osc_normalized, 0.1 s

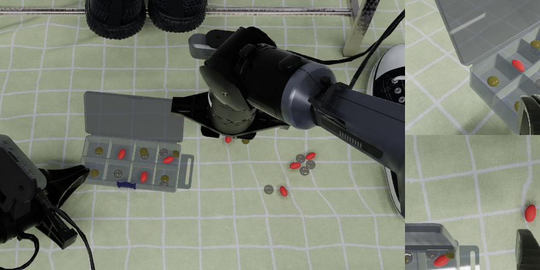R 330 -53 51, 15 0 -99, -12 -99 -2, 17. L 270 145 31, 61 -65 -45, -72 -69 1, 0. Camera 12 -1 714, 42 -3 -91, -1 -100 2

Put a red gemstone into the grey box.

[-0.001, 0.001, 0.003, 0.000, 0.000, 0.000, 0.66, 0.000, 0.000, 0.004, 0.000, 0.000, 0.000, 1.00]
